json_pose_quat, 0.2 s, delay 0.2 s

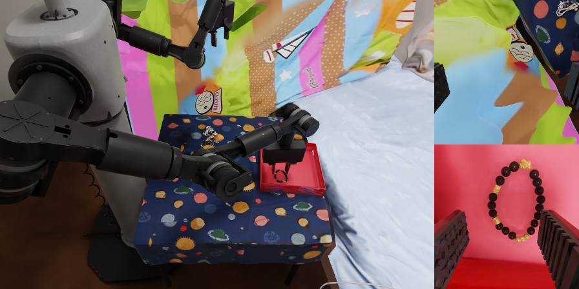R 637 -106 54, 4 2 -100, 100 -7 4, 46. L 457 395 359, 0 2 -100, -69 -72 -2, 80. Camera 323 -766 866, 7 71 -70, 99 -10 0
{"right": {"position": [0.637, -0.106, 0.054], "rotation": [0.007, 0.733, 0.680, 0.019], "gripper": 0.046}, "left": {"position": [0.457, 0.395, 0.359], "rotation": [0.009, -0.928, 0.372, 0.001], "gripper": 0.080}}

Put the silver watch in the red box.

{"right": {"position": [0.594, -0.100, 0.105], "rotation": [0.002, 0.726, 0.687, -0.002], "gripper": 0.033}}
